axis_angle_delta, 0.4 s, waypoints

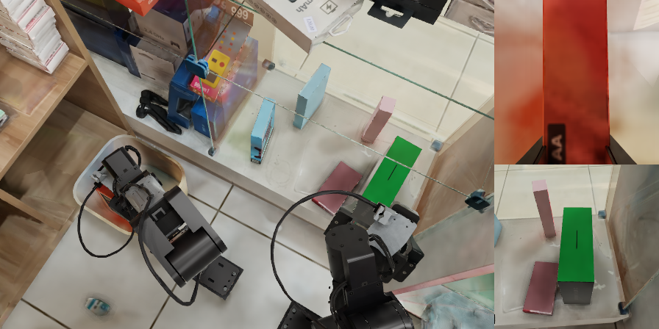R 193 -114 317, 85 0 -53, -1 -100 -1, 98. L 35 400 -4, -11 42 -90, 99 -1 -13, 30. Camera -73 -11 1065, 30 18 -94, 51 -86 0

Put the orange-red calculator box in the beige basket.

right position: 0.0 0.0 0.0
left position: -0.3 0.0 -0.4; rotation: -0.03 0.74 0.67 2.0; gripper: 1.8
